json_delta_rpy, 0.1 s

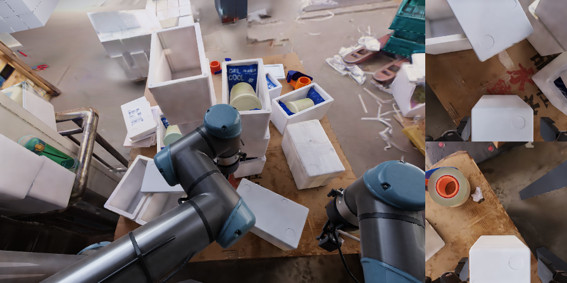R 356 -185 302, -1 1 -100, -96 29 2, 88. L 436 104 301, -1 2 -100, 96 -28 -2, 88. Camera 203 22 919, 50 23 -84, 23 -96 -12

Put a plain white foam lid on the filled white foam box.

{"right": {"rotation": {"roll": 0.0, "pitch": -0.1, "yaw": 0.0}}, "left": {"position": {"x": 0.1, "y": -0.4, "z": 0.1}}}
